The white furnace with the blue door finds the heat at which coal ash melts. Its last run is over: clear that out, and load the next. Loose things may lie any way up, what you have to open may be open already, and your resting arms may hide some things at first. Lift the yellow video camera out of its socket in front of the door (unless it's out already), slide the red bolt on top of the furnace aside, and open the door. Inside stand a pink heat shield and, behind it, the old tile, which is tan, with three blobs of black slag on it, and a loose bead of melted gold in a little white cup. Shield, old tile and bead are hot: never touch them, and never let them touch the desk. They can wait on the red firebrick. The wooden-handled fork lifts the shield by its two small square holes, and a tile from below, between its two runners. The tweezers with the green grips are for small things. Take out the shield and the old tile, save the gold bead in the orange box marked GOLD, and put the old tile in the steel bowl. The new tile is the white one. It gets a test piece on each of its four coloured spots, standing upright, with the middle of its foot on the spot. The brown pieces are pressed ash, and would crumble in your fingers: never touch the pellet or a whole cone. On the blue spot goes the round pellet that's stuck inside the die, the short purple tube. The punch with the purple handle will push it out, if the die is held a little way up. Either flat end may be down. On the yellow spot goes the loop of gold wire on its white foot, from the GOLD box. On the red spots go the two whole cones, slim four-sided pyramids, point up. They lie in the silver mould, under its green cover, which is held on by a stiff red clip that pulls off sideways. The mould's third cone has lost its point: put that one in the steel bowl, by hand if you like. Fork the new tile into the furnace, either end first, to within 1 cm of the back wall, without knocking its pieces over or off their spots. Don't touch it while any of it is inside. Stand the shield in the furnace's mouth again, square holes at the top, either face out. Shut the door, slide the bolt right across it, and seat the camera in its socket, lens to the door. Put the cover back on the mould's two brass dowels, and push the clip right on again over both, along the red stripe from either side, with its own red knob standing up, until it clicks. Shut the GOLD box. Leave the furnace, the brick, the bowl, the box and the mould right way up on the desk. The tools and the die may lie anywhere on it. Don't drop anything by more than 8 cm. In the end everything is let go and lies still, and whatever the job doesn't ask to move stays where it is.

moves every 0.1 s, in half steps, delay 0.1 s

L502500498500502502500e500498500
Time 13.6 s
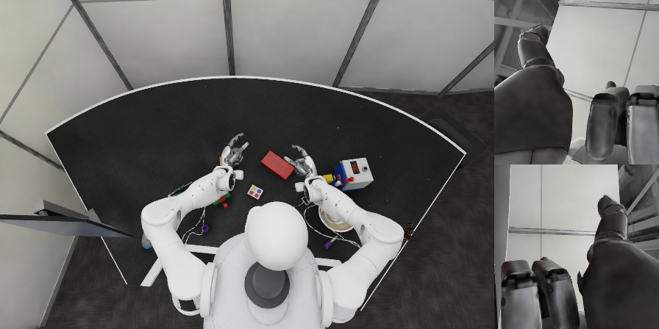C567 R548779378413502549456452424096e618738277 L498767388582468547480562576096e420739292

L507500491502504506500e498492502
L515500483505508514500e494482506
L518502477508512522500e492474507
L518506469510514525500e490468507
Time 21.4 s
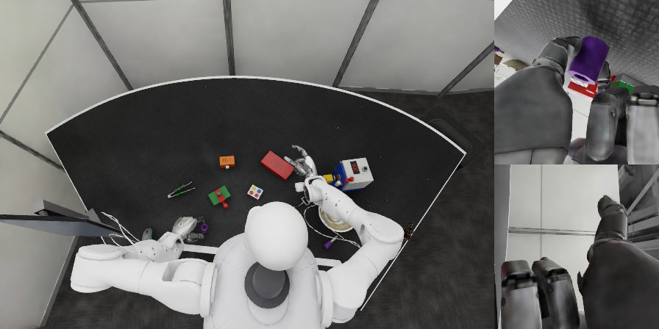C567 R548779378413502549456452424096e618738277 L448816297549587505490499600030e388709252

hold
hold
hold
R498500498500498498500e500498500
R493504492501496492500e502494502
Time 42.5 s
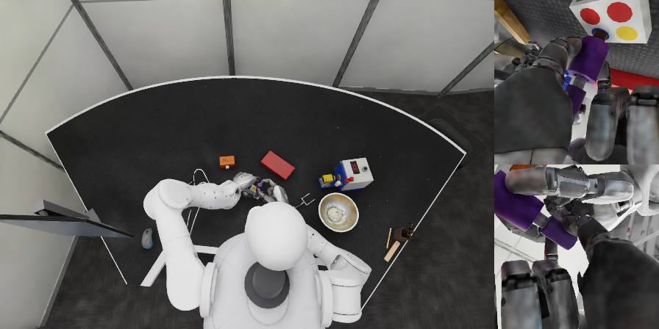C567 R514800346416527548451502413019e600774250 L513814345549587492518499598029e431716305

R498490500
R498478500
R500472500
R500472500e503500490
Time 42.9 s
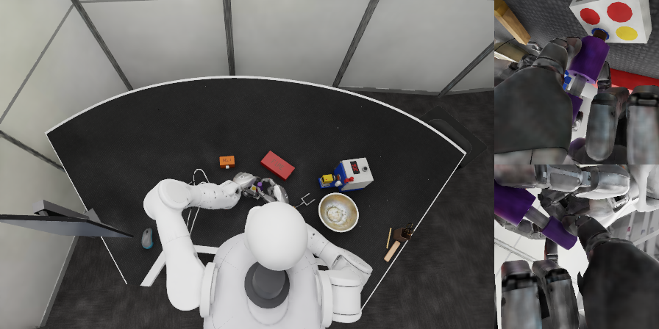C567 R514797346416526548451502413019e601774250 L513814345549587492518499598029e431716305

R500474500e501502490
R500478498
R500480498
R500480500
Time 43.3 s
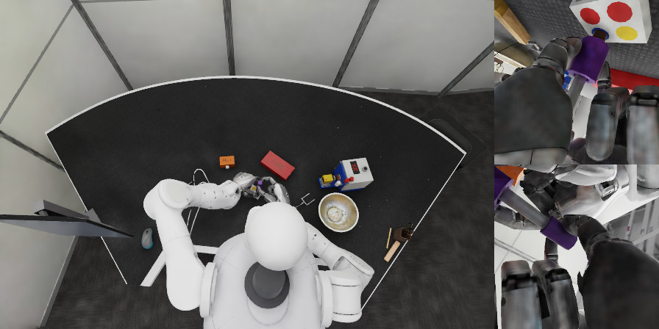C567 R514792346416526548451502413019e602774249 L513814345549587492518499598029e431716305

R500482500
R500486500
R500482500 L500490500
R500476500 L500480500
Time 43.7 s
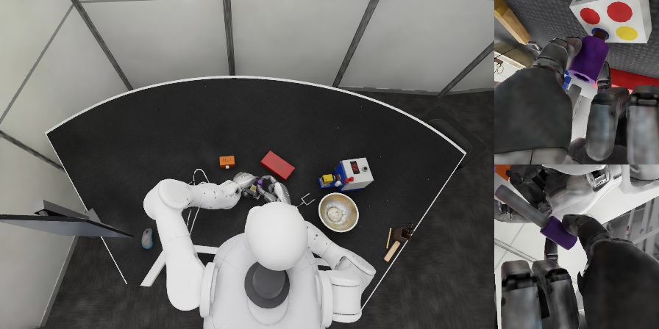C567 R514788346416526548451502413019e603773250 L513813345549587492518499598029e431716305

R500474500 L498478500
R500474500 L498478500
R500472500 L500478502
R500484500 L500488502
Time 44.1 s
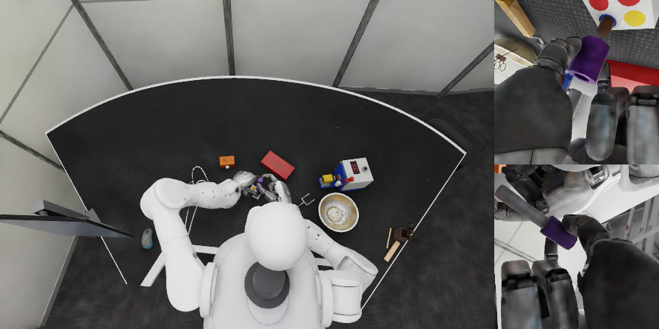C567 R514782346416526548451502413019e605772250 L514809345549587492518499598029e430713304

hold
hold
hold
R498498494504494496490e506494504
R491492481513478481490e527478512
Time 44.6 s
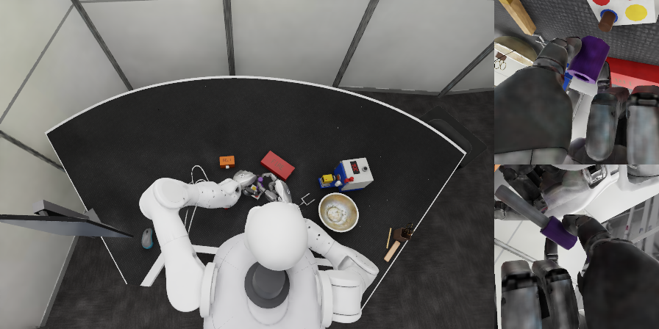C567 R514781346416527547451503413019e606770251 L514808345549587492518499598029e429712304

R489492463522460464490e550454522
R502502448525448452490e566434523
R519518434522442444490e572420519
R541530431516444445490e567416509
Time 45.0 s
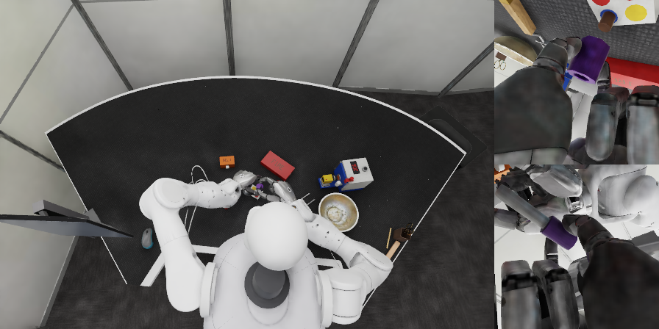C567 R513781336415546525486526404019e616760255 L514808345549587492518499598029e429712304

R558536436508452449490e558420500
R558532448503466458490e542436493
R540520469500482474490e524460492
R517508489499492492490e510484497
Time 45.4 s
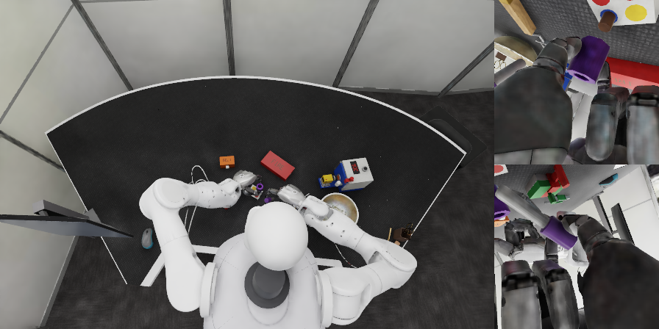C567 R524787324431572503526529408019e627746255 L514808345549587492518499598029e429712304

hold
hold
hold
hold
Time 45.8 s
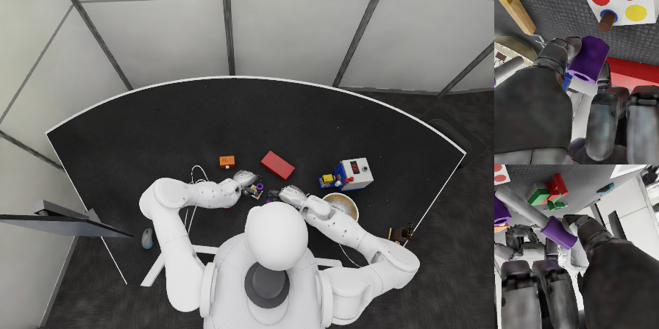C567 R525788323432573502529528408019e628744256 L514808345549587492518499598029e429712304

R489506491502494496490e496502506
R464526469503480486490e486508525
R438550440504460472490e473514548
R430568423509446459490e461512567
R440576420515440453490e453504578
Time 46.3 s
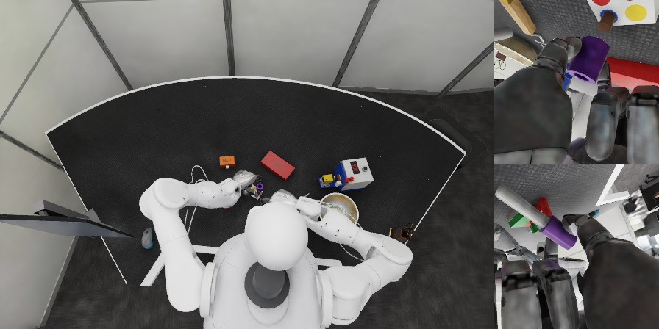C567 R516796314446583491552525418019e624745262 L514808345549587492518499598029e429712304

R463578428520440448490e450496580
R488572449522448448490e451488572
R506556470521460456490e460484557
R509532487514476473490e474488534
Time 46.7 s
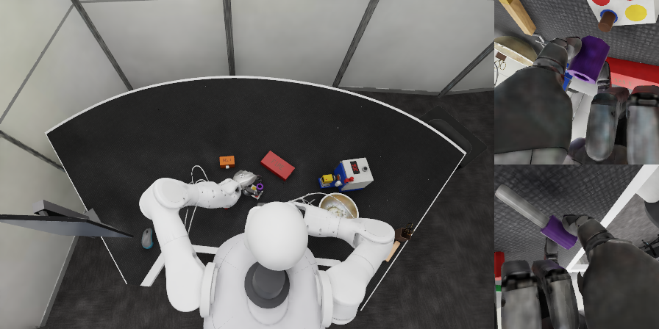C567 R510812301485598490586508449019e614745277 L514808345549587492518499598029e429712304

R504512498505492490490e491496513
hold
hold
hold
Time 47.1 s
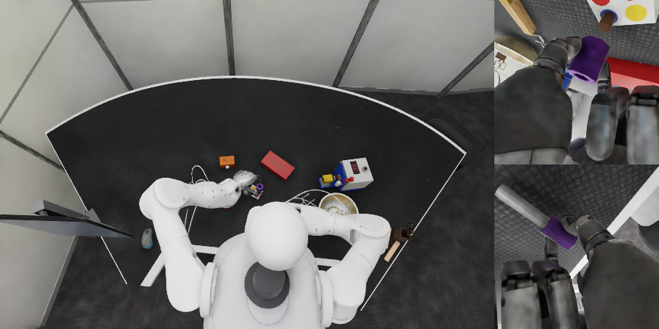C567 R511815300494600493590502456019e612743281 L514808345549587492518499598029e429712304

hold
R504506502504504504490
R506510502509508509490
R504514500504504506490
R502518500e497492510
R500518498e493488515
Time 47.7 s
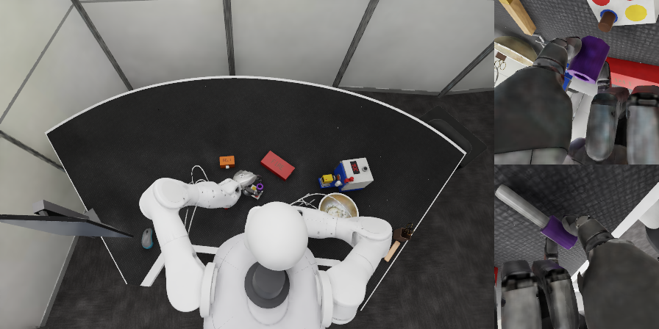C567 R512817300491600497588507453019e613744279 L514808345549587492518499598029e429712304

R498516500
R498508500
hold
R500502500500500500520
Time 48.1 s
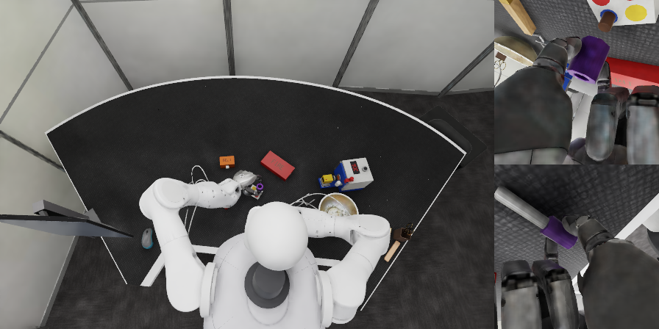C567 R512820300490599497588507453019e612743281 L514808345549587492518499598029e429712304

R500502500500500500520
R500500500500500500514
hold
hold
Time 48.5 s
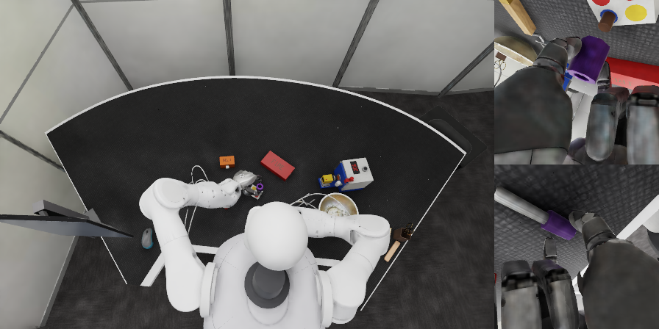C567 R512820300490599497588507453034e612743281 L514808345549587492518499598029e429712304

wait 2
R502488500
R502476500
R504472502
R504472502e507474510
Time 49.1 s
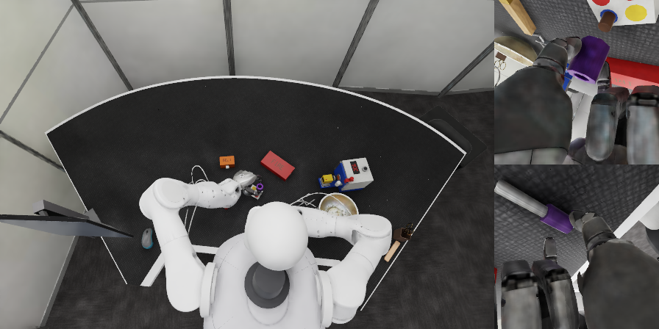C567 R512817300490599497588507453034e613742281 L514808345549587492518499598029e429712304

R504474502e505472510
R502472502
R502484500
hold
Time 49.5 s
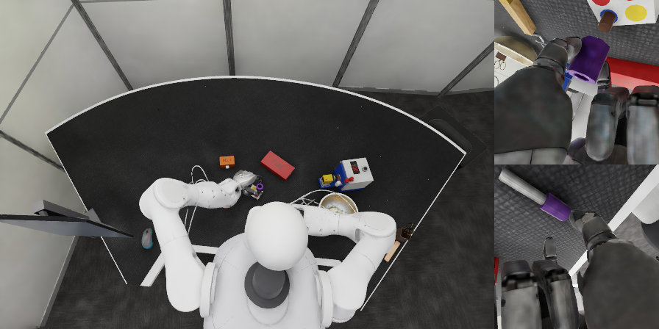C567 R513811300490599497588507453034e614738282 L514808345549587492518499598029e429712304

hold
hold
L482500495500500504490e490492497
L435502483503500508490e465476482
L385500462505498512490e437460464
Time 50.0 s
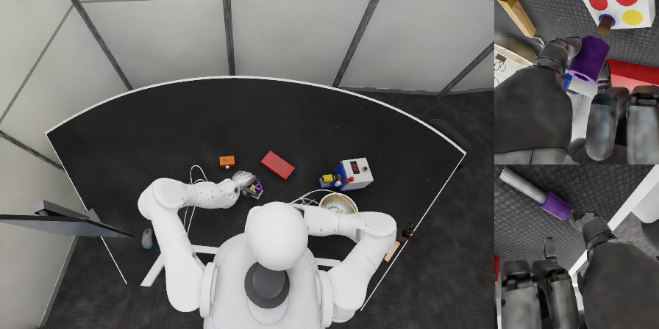C567 R513811300490599497588507453034e614737282 L507808343546589492518499598029e424709301

L363492438503494512490e416452444
L374482415502492506490e408454426
L403472399500490496490e412464416
L443466400497490488490e426478417
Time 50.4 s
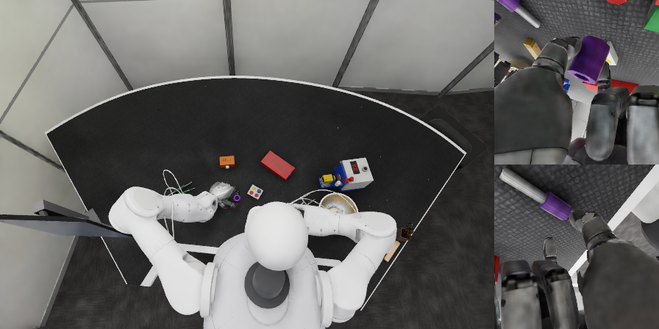C567 R513811300490599497588507453034e614737282 L484806327541591495514499599029e411702291

L478466419499492486490e445490432
L496474450499494488490e467498456
L501488484e489500483
L502496498
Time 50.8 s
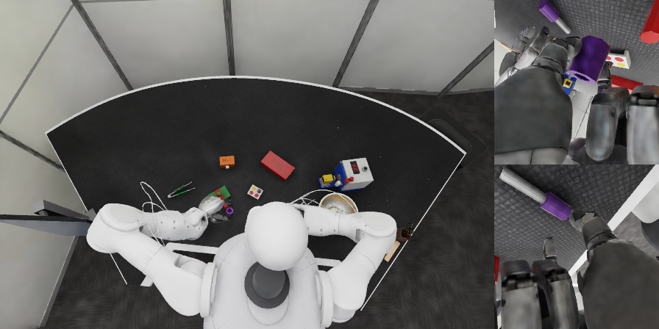C567 R513811300490599497588507453034e614737282 L479800313549587496509500600029e400699279

hold
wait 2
L482506499502498500490e493502490
L435526495504486502490e475510464
L388546480504476504490e459524433
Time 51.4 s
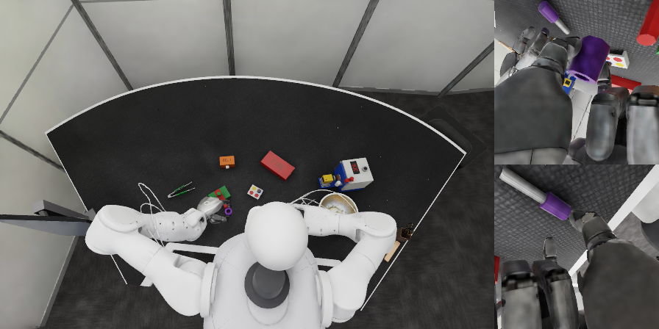C567 R513811300490599497588507453034e614737282 L472803312549587499505498600029e397701273

L374560455500472502490e454534411
L393564430498474498490e459542407
L428554425498480496490e472540422
L464536444498486498490e484528449
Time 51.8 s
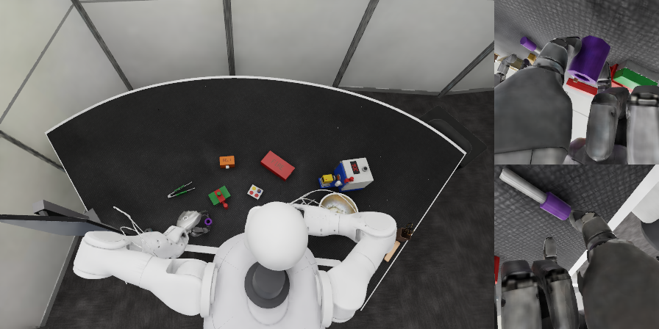C567 R513811300490599497588507453034e614737282 L452814301548588507488499599029e390706260

L490512479e495512480
L498502496
hold
hold
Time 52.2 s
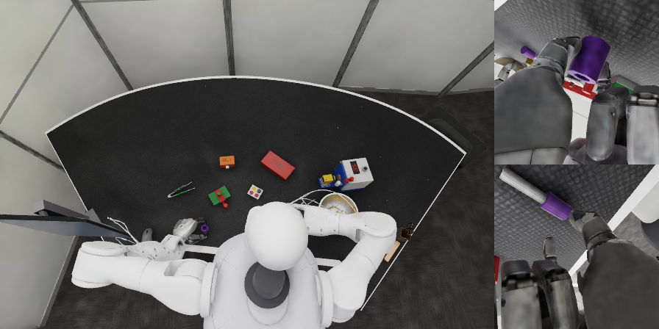C567 R513811300490599497588507453034e614737282 L449817296548587509484499599029e389709254

hold
L500506500
L502510500
L502516498
L500518500
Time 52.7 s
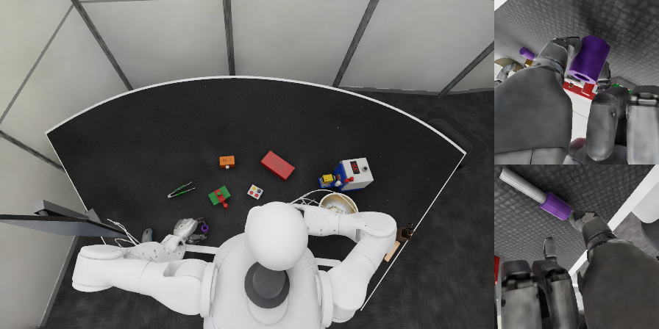C567 R513811300490599497588507453035e614737282 L449818296548587509484499599029e388712251

L500518500
L500518500
L500510500
L500504498
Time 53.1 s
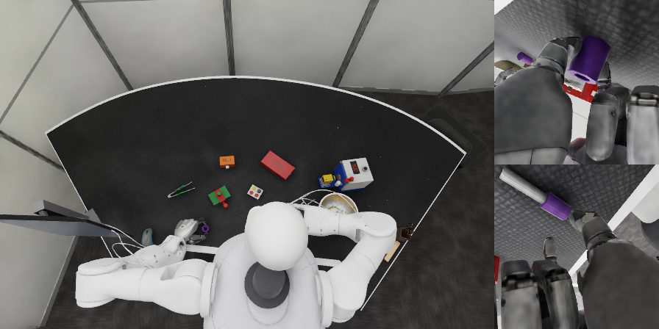C567 R513811300490599497588507453035e614737282 L449822296548587509484499599029e387718242

L498504496498500500522
L498504498498500500522
L498502498498498500512
hold
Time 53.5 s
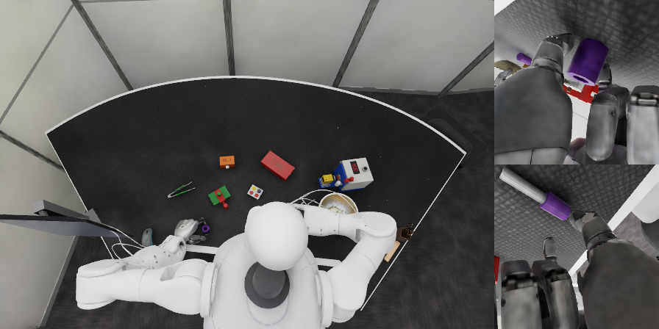C567 R513811300490599497588507453035e614737282 L449822296548587509484499599045e387719241

hold
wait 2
L494490498
L490480499
L488476497
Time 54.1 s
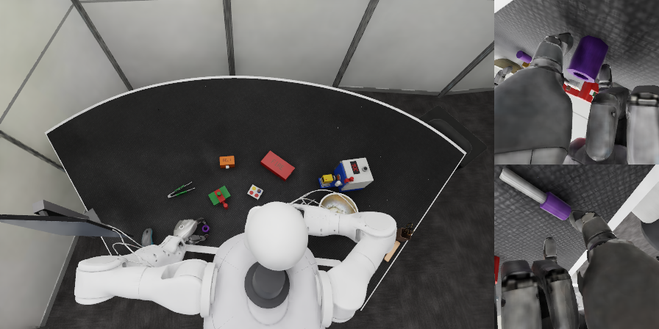C567 R513811300490599497588507453035e614737282 L448821296548587509483499598046e388715245

L486476497
L488480499e505470520
L490480499e502476502
L490476501
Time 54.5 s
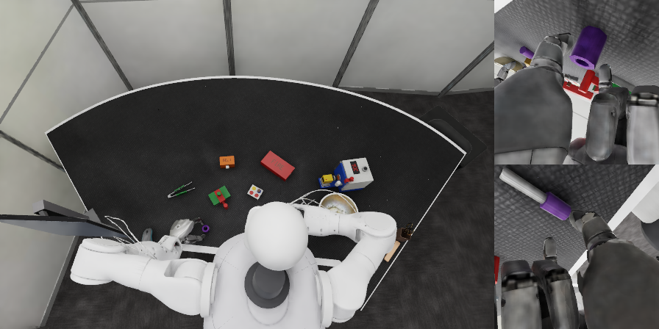C567 R513811300490599497588507453035e614737282 L445816295548587508483500599046e389706257

L486474499
L486474499
L488480501e504476500
L494490502
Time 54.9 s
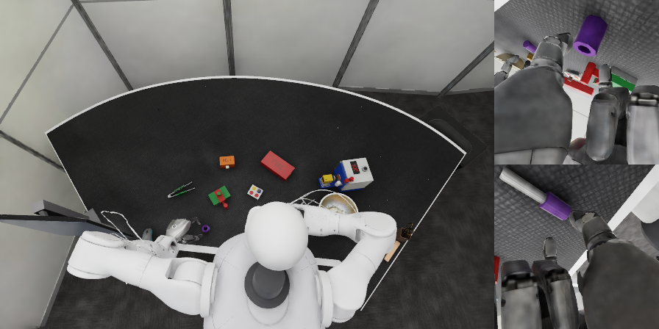C567 R513811300490599497588507453035e614737282 L443811295548587508483500599046e391700260

hold
hold
hold
L500500504500502500500e500498502
L501498516500506504500e505494512
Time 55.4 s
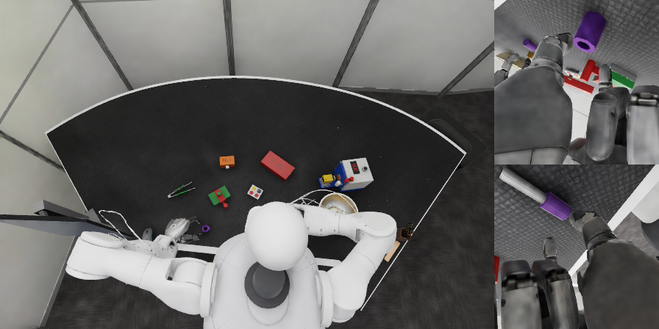C567 R513811300490599497588507453035e614737282 L442810295548587509483499599046e391698260

L500496532501510508500e510486523
L505494544501514512500e517482535
L516492553501518514500e521482545
L528490560501522514500e528482552
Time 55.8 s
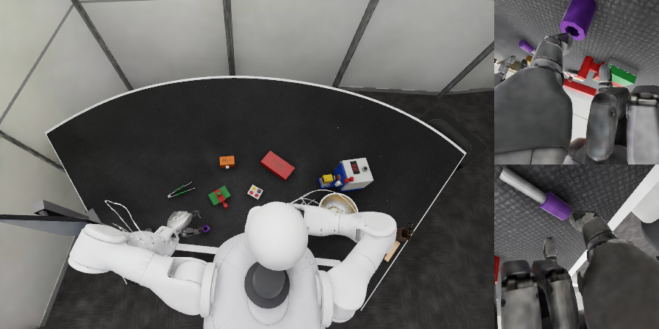C567 R513811300490599497588507453035e614737282 L443809303543590505492498600046e394696266

L545490563501526514500e532486558
L563492562501528512500e536490562
L578492555501526510500e540496561
L589494544501526508500e542502559
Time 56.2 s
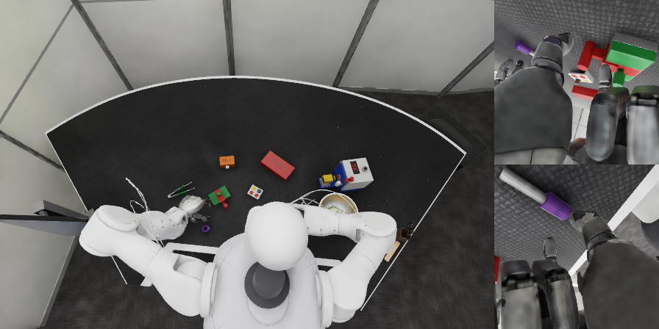C567 R513811300490599497588507453035e614737282 L455807317535594499512497599046e401693277

L597494533500526504500e542506555
L594494523500522502500e539508547
L583494514498518502500e533510538
L565496505498514502500e526508526
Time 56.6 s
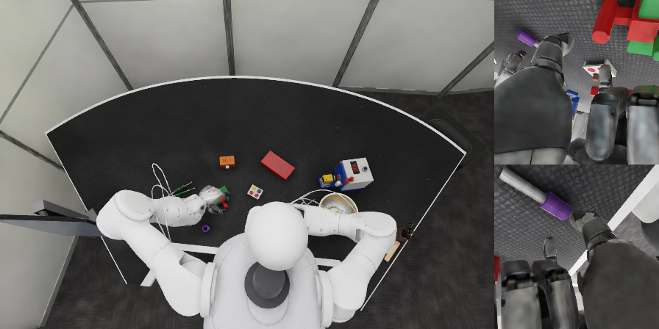C567 R513811300490599497588507453035e614737282 L474805323531595493529497596046e409694288

L538498501500508500500e515506517
L514500501e506502506
hold
hold
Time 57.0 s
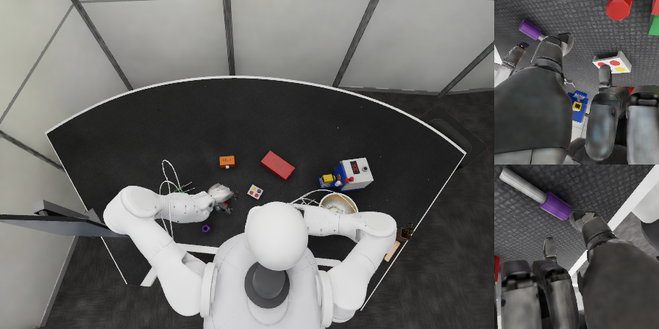C567 R513811300490599497588507453035e614737282 L481805324531595491534498594046e412695292

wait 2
L501504508500502502500e504504506
L510516527502506506500e517512519
L526528550503512510500e535526536
L547536563501516510500e549538545
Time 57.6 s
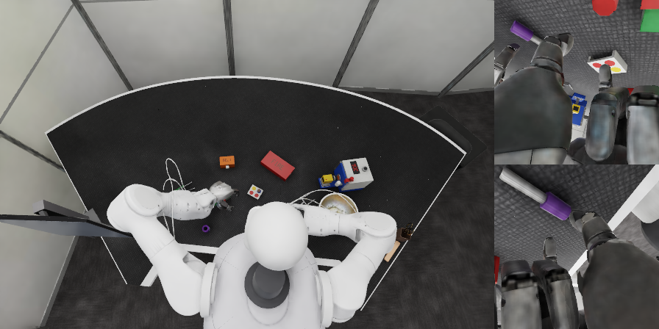C567 R513811300490599497588507453035e614737282 L483807329527596492537498593046e415698294

L567538565501516508500e557548546
L580534556500516504500e561554542
L586528546498512500500e556554532
L574522531496508498500e546546523
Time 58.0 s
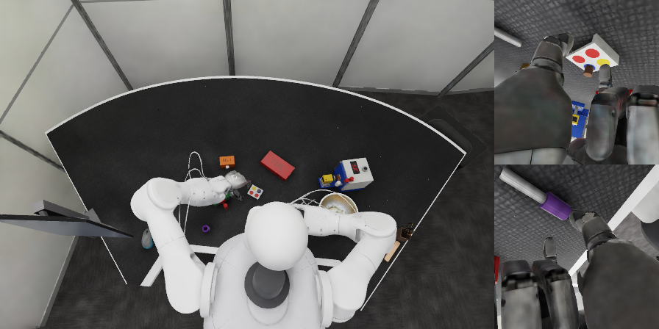C567 R513811300490599497588507453035e614737282 L497814343522597490547499588046e426707303

L549514515e529530512
L518504503e510512503
hold
hold
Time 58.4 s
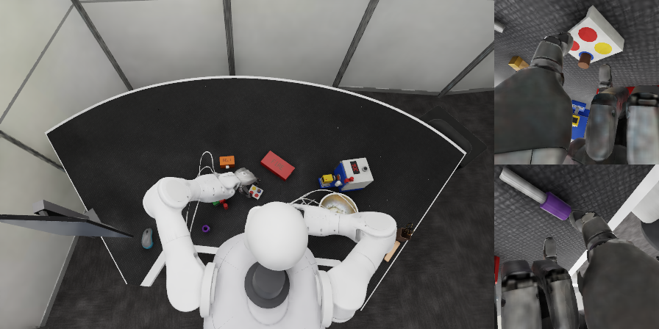C567 R513811300490599497588507453035e614737282 L506816346522597487549500587046e432713305

hold
hold
L502510500500500500525
L504520498500500500525
L506522496500500500513
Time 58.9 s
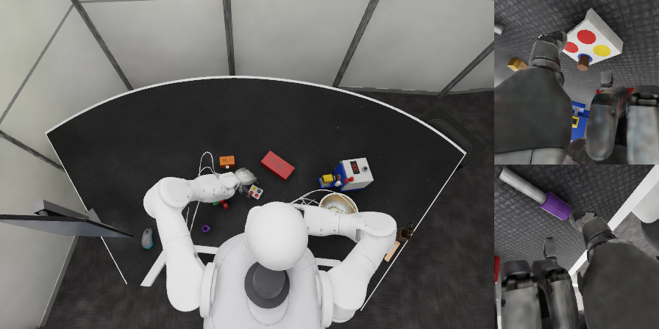C567 R513811300490599497588507453035e614737282 L506817346522597487549500587063e432714306

L506520498
L504512498
L504510498
L504514498
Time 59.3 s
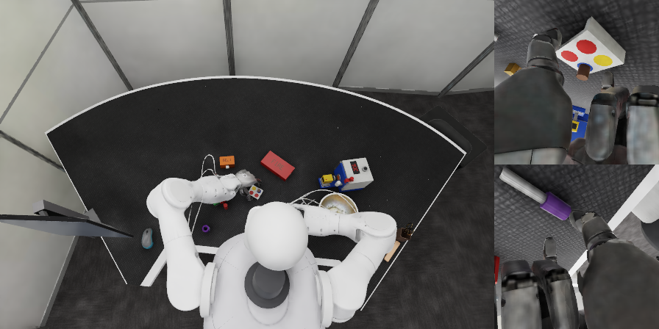C567 R513811300490599497588507453035e614737282 L507821345522597488549500587070e434716306

L504514498
L502506500500500500471
L500500500500500498471
L500500500500500498488
